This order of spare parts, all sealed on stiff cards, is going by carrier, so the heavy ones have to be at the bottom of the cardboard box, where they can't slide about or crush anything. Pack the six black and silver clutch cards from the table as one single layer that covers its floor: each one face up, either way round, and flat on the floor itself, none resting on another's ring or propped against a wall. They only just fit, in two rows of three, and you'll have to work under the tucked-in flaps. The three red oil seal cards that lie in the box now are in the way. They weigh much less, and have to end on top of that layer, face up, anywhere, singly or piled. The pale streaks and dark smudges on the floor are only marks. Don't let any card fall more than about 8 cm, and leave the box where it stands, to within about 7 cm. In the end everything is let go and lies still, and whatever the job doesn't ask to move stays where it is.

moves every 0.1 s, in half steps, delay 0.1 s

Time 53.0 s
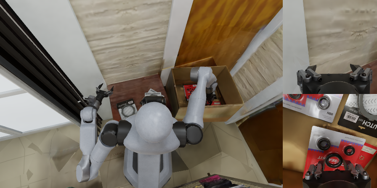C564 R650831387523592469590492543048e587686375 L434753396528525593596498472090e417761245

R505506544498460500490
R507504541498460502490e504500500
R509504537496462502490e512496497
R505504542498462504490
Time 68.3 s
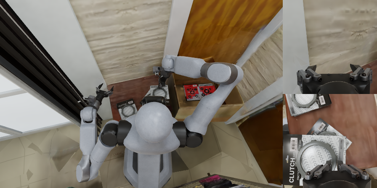C564 R528761394485599493491506599013e592636340 L434753396528525593596498472090e417761245

R579444521
R569460520502502498490
R564472516
R567476518
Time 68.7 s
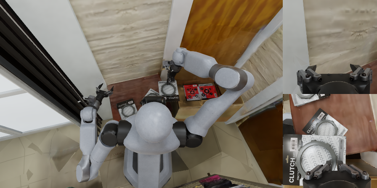C564 R543751397486599494491505599013e597632330 L434753396528525593596498472090e417761245

R569482518502500500490
R571486518
R570490516502500498490
R573494517
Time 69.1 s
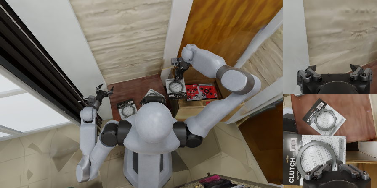C564 R557748400487599494490505599013e602633327 L434753396528525593596498472090e417761245

R570498516
R573500517
R571498518502500500490e509502491
R573498517e505500491
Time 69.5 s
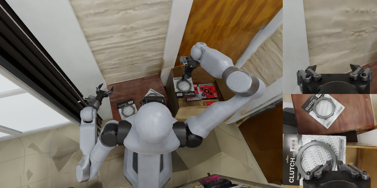C564 R571747403488599495490504599013e607635325 L434753396528525593596498472090e417761245

R575498517
R574500515502502498490
R572500515
R572502515
